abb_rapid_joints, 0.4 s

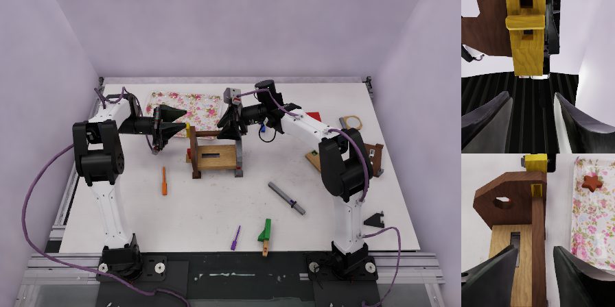R joints 27 119 90 -6 -61 -28, 393 53 158, -4 96 -29, 100 3 -4, 37. L joints 5 125 95 -81 82 -70, 394 166 206, 3 -99 -12, 100 3 -2, 47. Camera -189 24 952, 53 -1 -85, 0 -100 0
T_ROB_R: MoveAbsJ [27.2,119.3,89.9,-5.7,-61.1,-28.2], vmax, fine, tool0;
T_ROB_R: g_MoveTo 37.4;
T_ROB_L: MoveAbsJ [4.6,125.5,95.2,-81.1,82.3,-69.9], vmax, fine, tool0;
T_ROB_L: g_MoveTo 46.9;

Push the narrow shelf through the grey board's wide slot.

T_ROB_R: MoveAbsJ [27.0,118.0,89.8,-3.3,-62.1,-27.9], vmax, fine, tool0;
T_ROB_R: g_MoveTo 38.0;
T_ROB_L: MoveAbsJ [4.6,124.9,95.2,-81.3,83.0,-70.6], vmax, fine, tool0;
